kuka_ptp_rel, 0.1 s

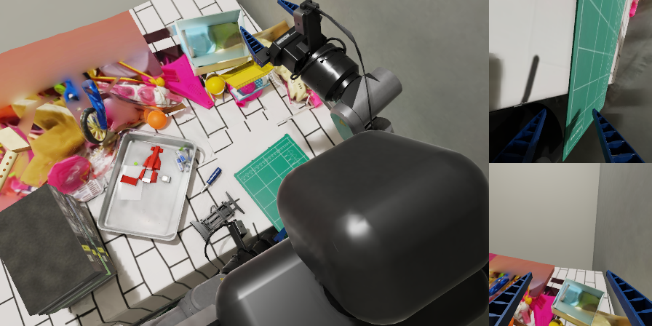R joints -15 -19 -1 -139 168 -58 100, 502 -176 409, 97 21 -9, 21 -98 -1, 101. L joints -18 48 -90 -109 -58 15 -76, 109 -35 4, 25 -79 -56, 18 -53 83, 63. Camera 97 95 1004, 24 -13 -96, -49 -87 0

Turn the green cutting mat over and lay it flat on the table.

L: PTP_REL {A1 -0.09, A2 -0.32, A3 -0.04, A4 0.28, A5 0.11, A6 0.04, A7 0.03}
L: GRIP(62.4)
